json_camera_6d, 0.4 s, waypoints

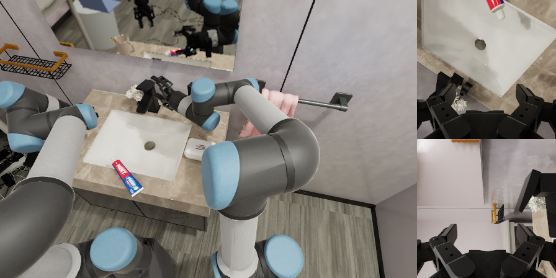R -215 -208 935, -79 -51 33, -1 55 83, 85. L -471 -72 908, 27 17 95, -91 36 19, 85. Camera 945, 1 -55 -83
{"right": {"position": [-0.215, -0.208, 0.935], "rotation": [0.610, -0.657, 0.442, -0.008, 0.553, 0.833], "gripper": 0.085}, "left": {"position": [-0.471, -0.072, 0.908], "rotation": [0.311, 0.915, -0.256, -0.912, 0.363, 0.190], "gripper": 0.085}}

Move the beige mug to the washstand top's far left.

{"right": {"position": [-0.215, -0.208, 0.935], "rotation": [0.611, -0.657, 0.442, -0.008, 0.553, 0.833], "gripper": 0.085}, "left": {"position": [-0.578, -0.055, 0.925], "rotation": [0.812, 0.505, -0.291, -0.573, 0.786, -0.233], "gripper": 0.085}}
